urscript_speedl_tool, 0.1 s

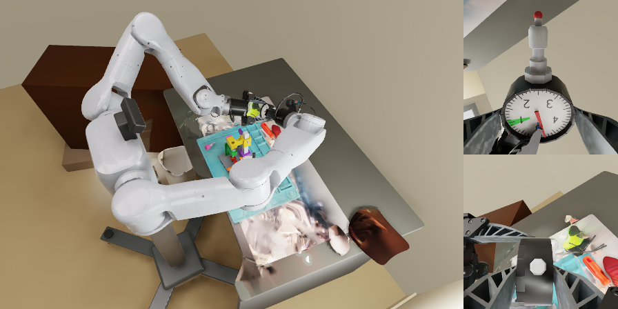R 153 836 796, -38 48 79, 87 47 13, 29. L 136 842 804, 97 25 4, 7 -39 92, 64. Camera 1118, 0 82 57, 100 0 0

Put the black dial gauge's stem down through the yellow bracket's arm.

speedl(in_tool([0.000, 0.000, 0.000, 0.00, 0.00, 0.00]), a=5) # right
rq_move(216) # right
speedl(in_tool([0.000, 0.000, 0.000, 0.00, 0.00, 0.00]), a=5) # left
rq_move(110) # left
